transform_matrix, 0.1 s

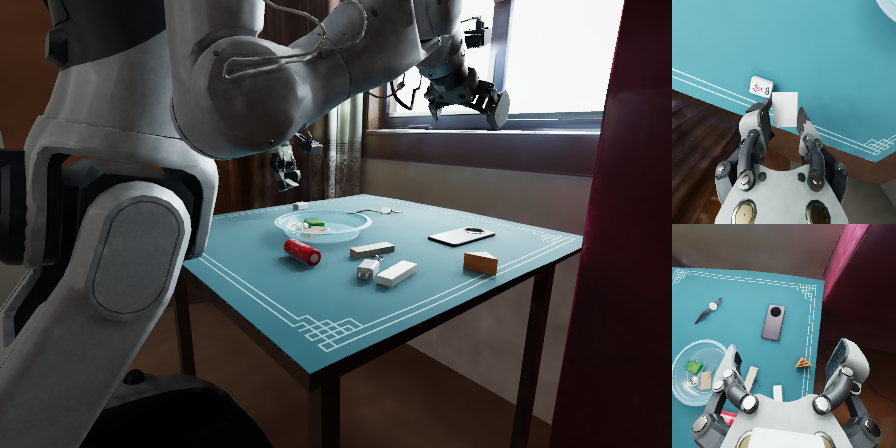R 456 -248 266, 80 12 -58, 14 -99 -2, 121. L 409 322 83, 8 -19 -98, -90 -43 0, 32. Camera -192 -656 259, 61 75 -25, 78 -63 0
right matrix: 0.581 0.135 0.802 0.456 0.066 -0.991 0.119 -0.248 0.811 -0.017 -0.585 0.266; gripper: 0.121
left matrix: 0.420 -0.904 0.084 0.409 -0.884 -0.428 -0.186 0.322 0.205 0.004 -0.979 0.083; gripper: 0.032

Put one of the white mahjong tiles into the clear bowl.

left matrix: 0.396 -0.915 0.079 0.400 -0.895 -0.404 -0.189 0.288 0.205 0.004 -0.979 0.089; gripper: 0.000
